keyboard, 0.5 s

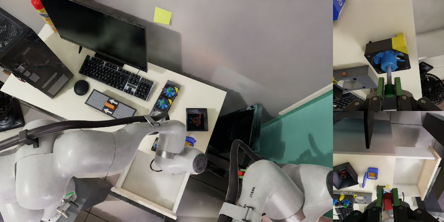R 289 821 4, -24 97 8, -31 0 -95, 12. L -15 1056 139, -39 87 29, -61 -1 -79, 14. Camera 1147, 1 96 29, 100 -1 0

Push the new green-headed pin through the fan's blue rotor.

R> x12 L> f1 x14
